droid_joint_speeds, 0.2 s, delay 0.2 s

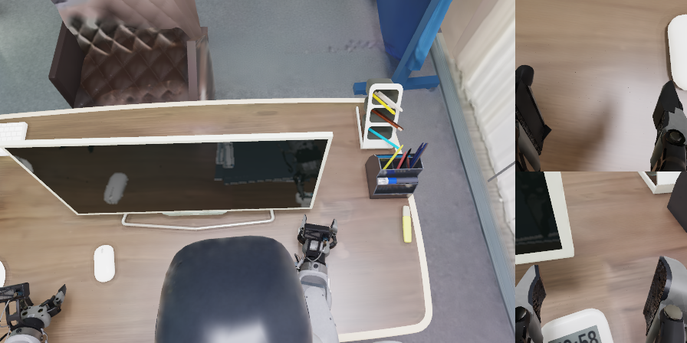R joints -107 -97 85 -100 -94 17 -9, 418 -229 101, 96 -23 -13, -23 -97 1, 82. L joints 120 -79 -137 -105 58 -33 -29, 255 554 109, 80 11 -59, 14 -99 0, 86. Camera 74 -37 1248, 41 -1 -91, -6 -100 -1

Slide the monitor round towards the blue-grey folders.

[0.12, 0.01, 0.01, 0.06, -0.01, 0.00, 0.07, 0.32, 0.00, 0.00, 0.00, 0.00, 0.00, 0.00, 0.00, 0.29]
